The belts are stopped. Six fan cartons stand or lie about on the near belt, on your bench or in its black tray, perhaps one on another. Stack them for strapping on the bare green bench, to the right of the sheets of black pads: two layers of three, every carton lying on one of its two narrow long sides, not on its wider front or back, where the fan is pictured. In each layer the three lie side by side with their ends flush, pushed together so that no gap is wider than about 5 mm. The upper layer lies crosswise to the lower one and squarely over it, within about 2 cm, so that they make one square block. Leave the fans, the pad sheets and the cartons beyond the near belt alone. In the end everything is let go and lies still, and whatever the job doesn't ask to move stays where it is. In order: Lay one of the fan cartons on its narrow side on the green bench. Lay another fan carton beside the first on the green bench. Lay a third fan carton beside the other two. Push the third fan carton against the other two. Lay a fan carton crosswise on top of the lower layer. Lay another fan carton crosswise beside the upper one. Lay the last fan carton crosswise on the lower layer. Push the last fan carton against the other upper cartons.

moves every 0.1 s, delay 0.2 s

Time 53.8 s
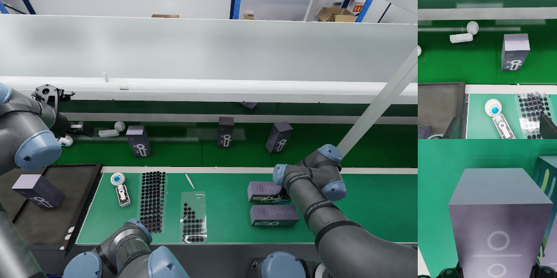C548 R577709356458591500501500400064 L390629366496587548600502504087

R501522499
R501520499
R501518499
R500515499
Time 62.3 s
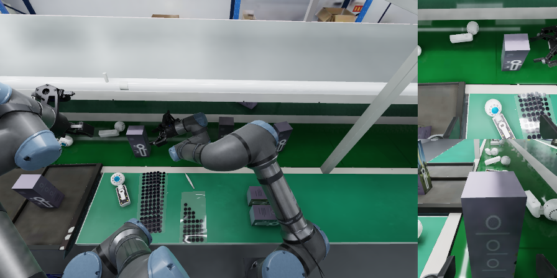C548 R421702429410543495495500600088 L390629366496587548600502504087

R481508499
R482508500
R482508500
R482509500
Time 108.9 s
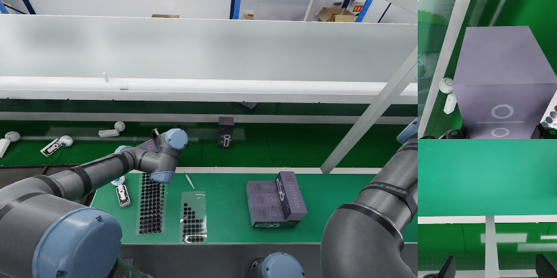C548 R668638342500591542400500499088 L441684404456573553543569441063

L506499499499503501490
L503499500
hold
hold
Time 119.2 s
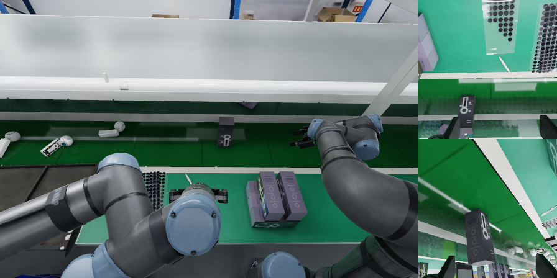C548 R594673406426561528456487411088 L495635318499582557400500499087

R446515511506487509500
R466510506504492506500
R482506503502496503500
R491503501
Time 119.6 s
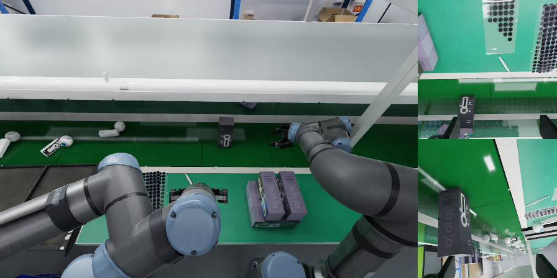C548 R574679411415550519473490404088 L495635318499582557400499499087

R496502501
R498502500
hold
hold
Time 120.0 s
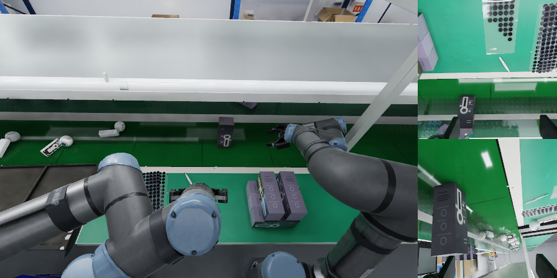C548 R571680411414548517476491403088 L495635318499582557400499499087

hold
R496504510500498501500
R486512534502495501500
R470525565505490502500
R451541593507486503500
R435556608509484504500
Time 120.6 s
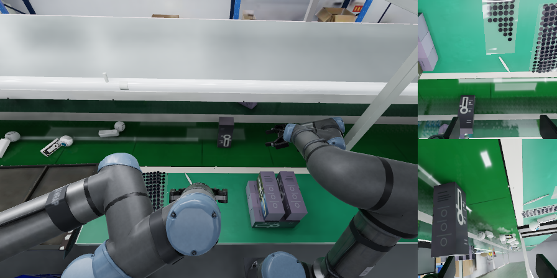C548 R569681414414548516477491403088 L495635318499582557400499499087

R445548587507487504500
R442551579506487504500
R452543560505490503500
R465531541504493502500
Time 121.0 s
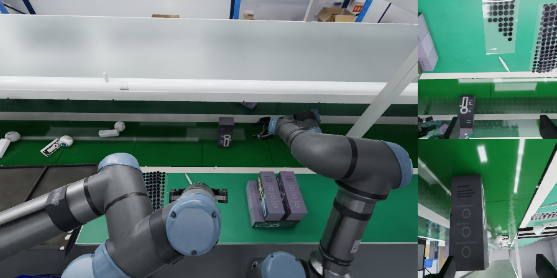C548 R557692436411544508489496401088 L495635318499582557400499499087

R477520526502495501500
R487511514
R494505507
R497502503
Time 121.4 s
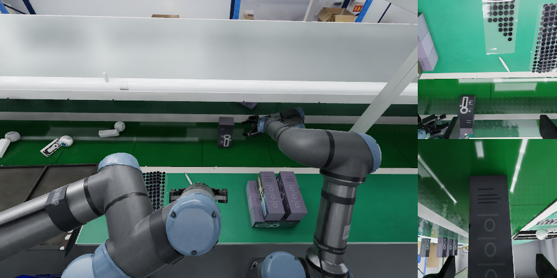C548 R547700447410542504496499400088 L495635318499582557400499499087

R499501502
hold
hold
hold
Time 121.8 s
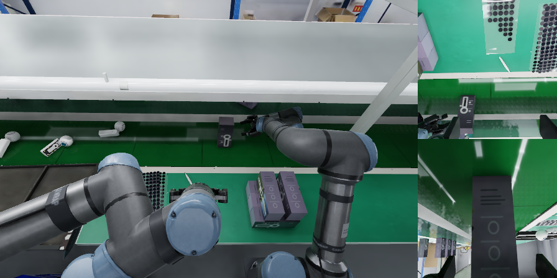C548 R546701448409542503497500400088 L495635318499582557400499499087

hold
R495502500
R490503500
R486505500
R483507499
R482508499
R481508499
R481509499
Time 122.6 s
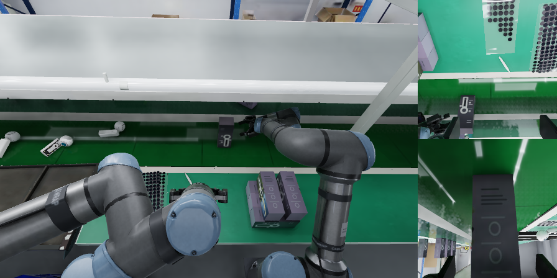C548 R543702449409542503497500400088 L495635318499582557400500499087

R481509499
R481509499
R481509500
R481509500
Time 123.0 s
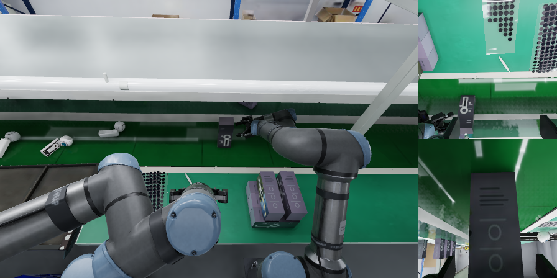C548 R539704449409542503497500400088 L495635318499582557400500499087

R481509500
R483509500
R485508500
R488506500500499500460
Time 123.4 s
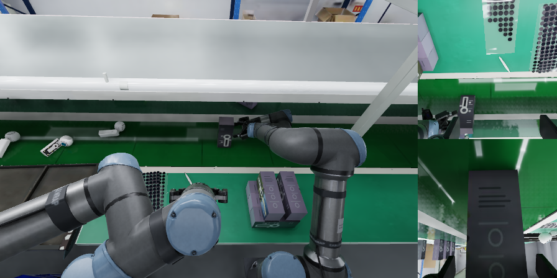C548 R534706449409542503497500400088 L495635318499582557400500499087

R491505499500499500460
R495503499500499500460
R497502499500500500460
R499501500500500500460
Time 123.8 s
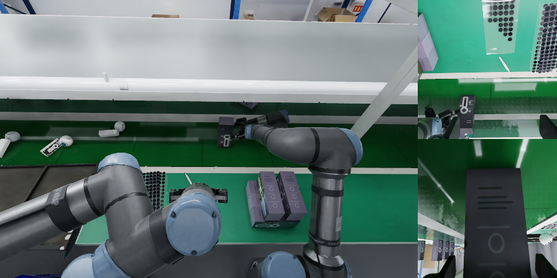C548 R531707449409542502497500400079 L495635318499582557400500499087

R499501500500500500460
R499501499500500500460
R499501499500500500460
R500497499
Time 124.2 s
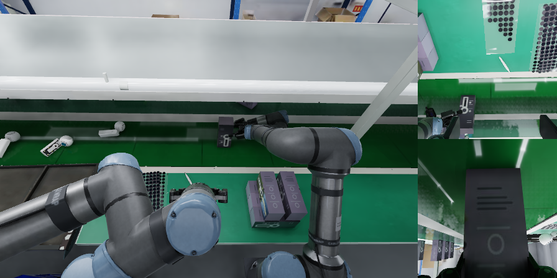C548 R531708449409542502498500400064 L495635318499582557400500499087

R500492499
R500482498
R500472496
R500461485
R500455474
R500452462
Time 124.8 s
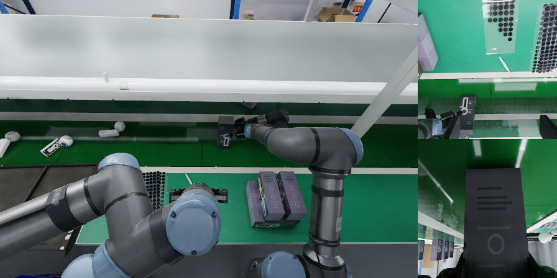C548 R531705448409542502498499400064 L495635318499582557400500499087

R500451454
R500456455
R500462459
R500472469
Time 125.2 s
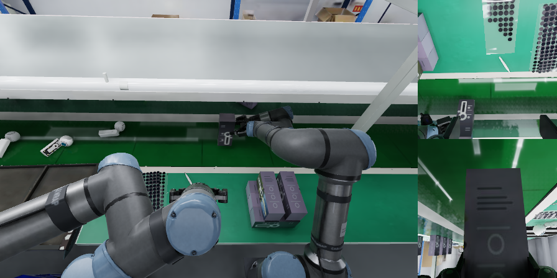C548 R531694441409542502498499400064 L495635318499582557400500499087

R500479477
R500487486
R501491492
R501495495
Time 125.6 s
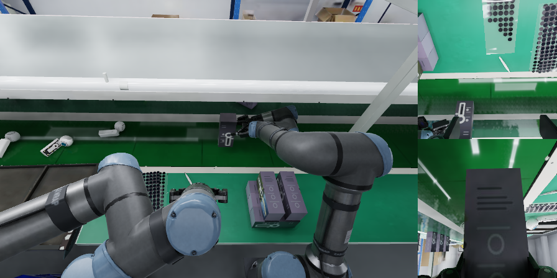C548 R531687433409542502498500400064 L495635318499582557400500499087

R501496497
R501497498
R501498499
R501498499
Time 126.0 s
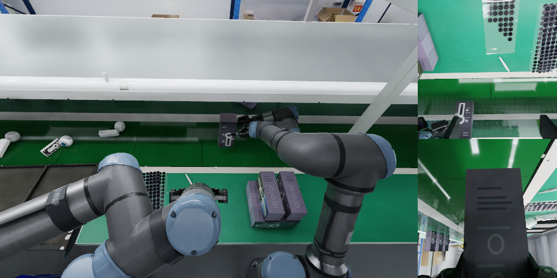C548 R531686431409542502498499400064 L495635318499582557400500499087

R501498499
R499498497499500500490
R494498490495501498490
R487499480489501496490
R479500467482502493490
R472501452475504490490
R467503438468505487490
R465505425463507484490
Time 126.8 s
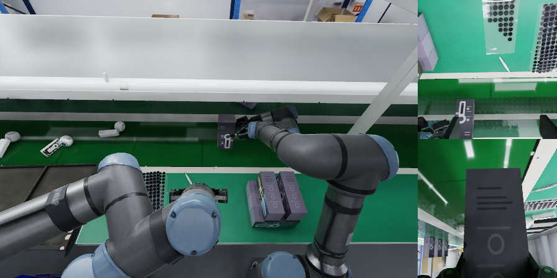C548 R528686427411545499497492400064 L495635318499582557400500499087

R466507413460508480490
R469510404458510477490
R474512397458511474490
R481514393459512472490
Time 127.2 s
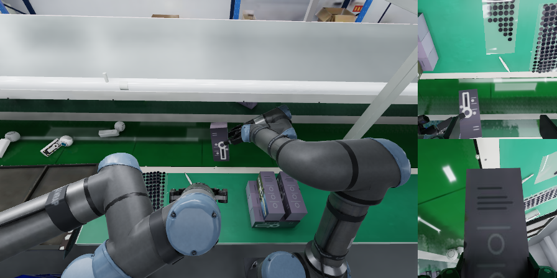C548 R520687410417555489489464407064 L495635318499582557400500499087

R489516392461513470490
R496517394464513470490
R502517400468513470490
R507517410472512472490
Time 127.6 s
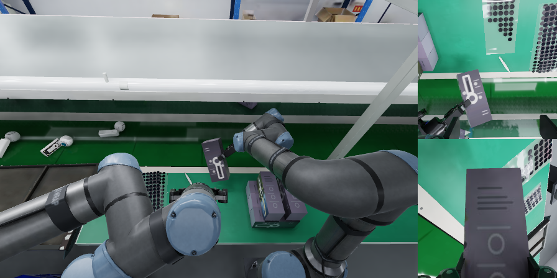C548 R515690385429566475470440426064 L495635318499582557400500499087

R510515422477511474490
R511513437482509478490
R510510454488507484490
R507507470492504490490
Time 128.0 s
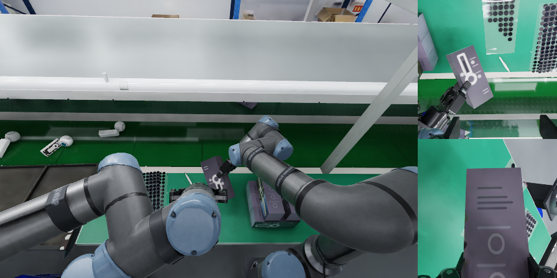C548 R516694363443574464448434446064 L495635318499582557400500499087

R504504483496503494490
R502502491498501497490
R501501495
R501500498
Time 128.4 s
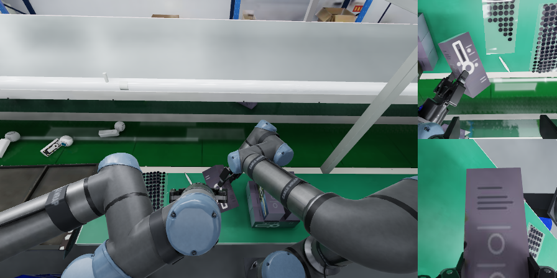C548 R518696355450577461439436454064 L495635318499582557400500499087

hold
R502500499499501498490
R507499498497504493490
R515499496494508486490
R525496494491512478490
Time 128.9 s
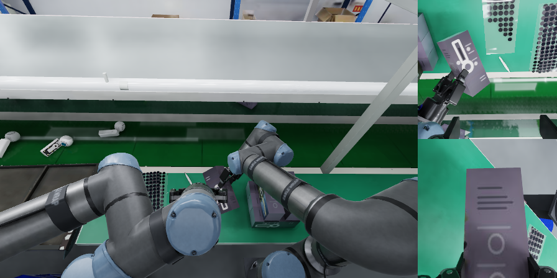C548 R519696354451577460437437454064 L495635318499582557400500499087

R535494492489516470490
R545490490488520463490
R552485489489523459490
R556481489491524457490
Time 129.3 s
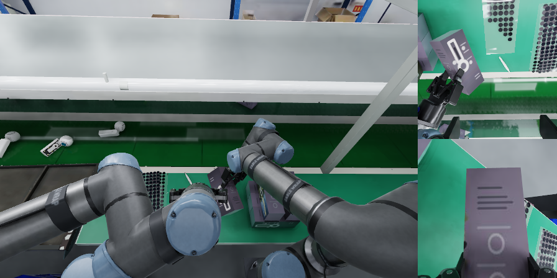C548 R524696352460582459424445464064 L495635318499582557400500499087

R557478489493524457490
R554476490496522460490
R548477492498519466490
R537481494499514474490
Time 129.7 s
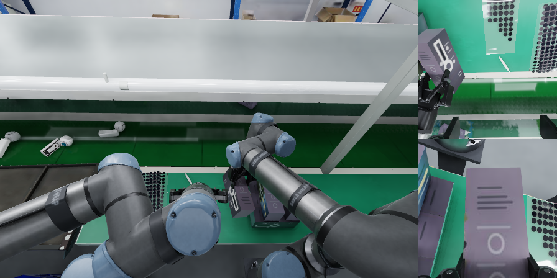C548 R537692350482589457405474485064 L495635318499582557400500499087

R524487497500509483490
R514492498500505490490
R507495499500503495490
R503497500
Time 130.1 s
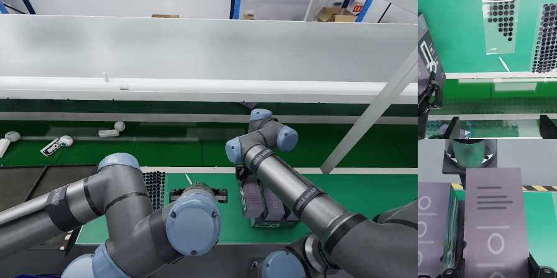C548 R547688348498590457400497497064 L495635318499582557400500499087

R501498500
hold
hold
hold
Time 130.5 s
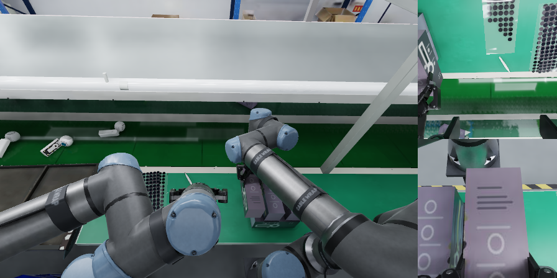C548 R548687348500590457400500499064 L495635318499582557400500499087

R505502501
R510505501
R515507501
R519508500
R521507500
R523506499
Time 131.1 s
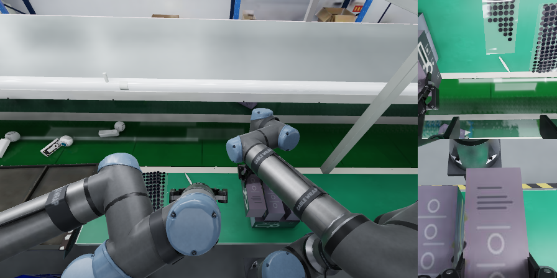C548 R549688349500591458400500499064 L495635318499582557400500499087

R523505499
R524504499
R522503499
R519503499
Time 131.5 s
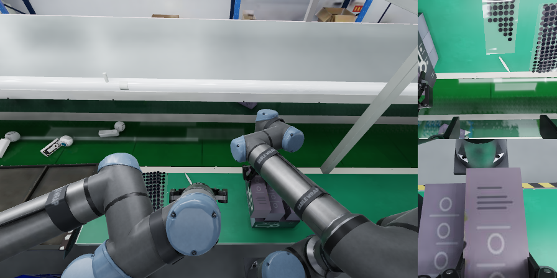C548 R555689349500591458400500499064 L495635318499582557400500499087

R516503499
R512502499
R504502499
R496502499
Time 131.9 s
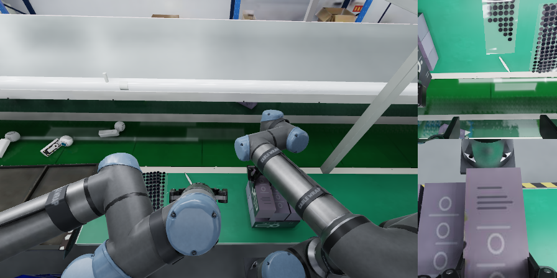C548 R559689349500591458400500499064 L495635318499582557400500499087

R489503499
R485504499
R486508500
R489512500
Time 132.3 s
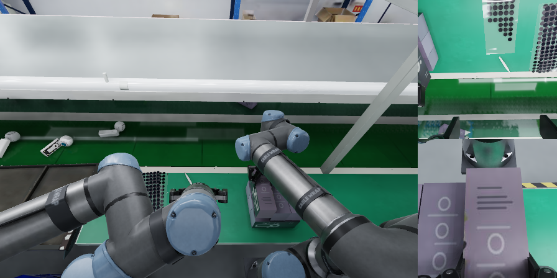C548 R559689349500591458400500500064 L495635318499582557400500499087

R493516500
R497519499
R499519499
R500517499
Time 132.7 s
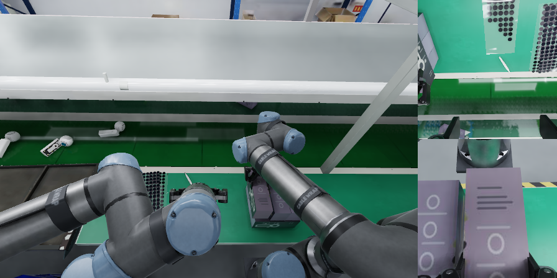C548 R556692349500591458400500500064 L495635318499582557400500499087

R500514499
R500512499
R500509499500499500514
R500507499500499500510
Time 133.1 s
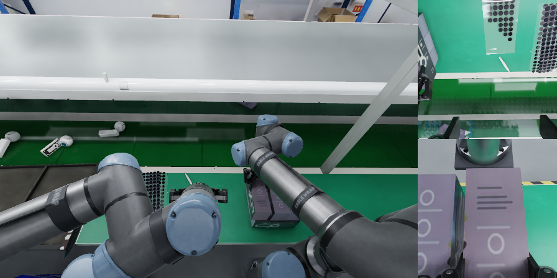C548 R556695349500591458400500500064 L495635318499582557400500499087

R500505500500499500510
R500504500500499500510
R501498502500500500505
R501492504
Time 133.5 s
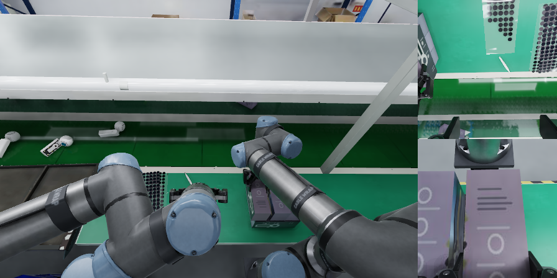C548 R556697349501591458400500499071 L495635318499582557400500499087

R502480509
R503470514
R519460513499500500515
R536453511499500500515
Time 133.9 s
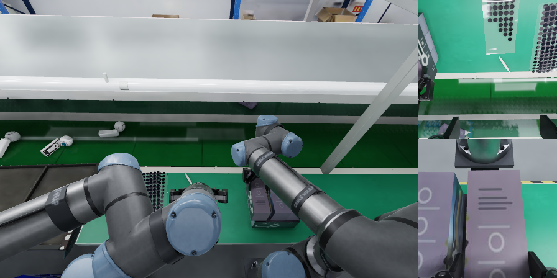C548 R556695350501591458400500499073 L495635318499582557400500499087

R552450507499500500515
R563448503500500500514
R569448501
R573448499
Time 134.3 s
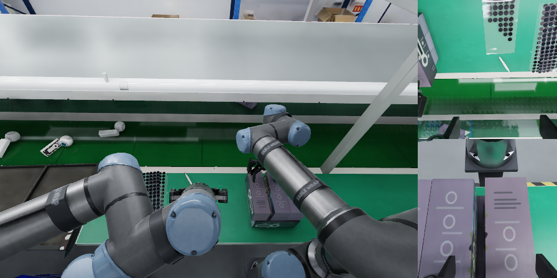C548 R563684353501591458400500499088 L495635318499582557400500499087

R565454499
R557460498
R542471499
R530481499
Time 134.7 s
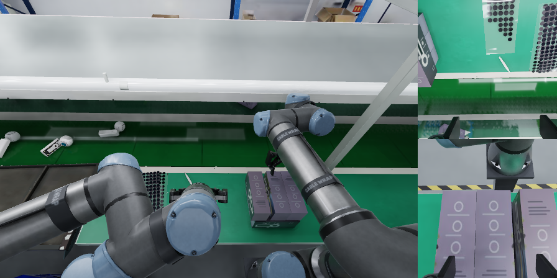C548 R579672353501591458400500499088 L495635318499582557400500499087

R518489499
R511494500
R506498500
R503499500
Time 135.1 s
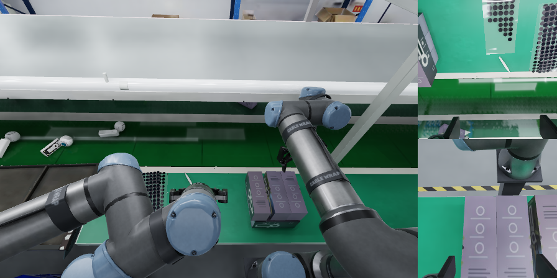C548 R587666353501591458400500499088 L495635318499582557400500499087

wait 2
L502502501499499499500
L508509503497496496500
L518520506494491492500
L529533511491484487500
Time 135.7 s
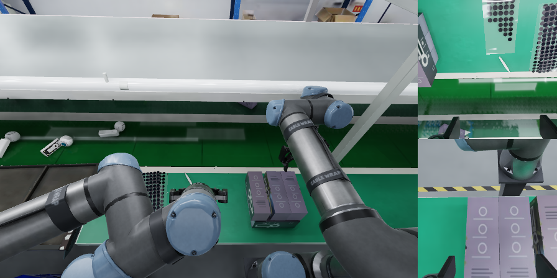C548 R588666353501591458400500499088 L495635318499582557400500499087

L539547515487477482500
L549560520483471478500
L556570524479465474500
L560579528476459472500
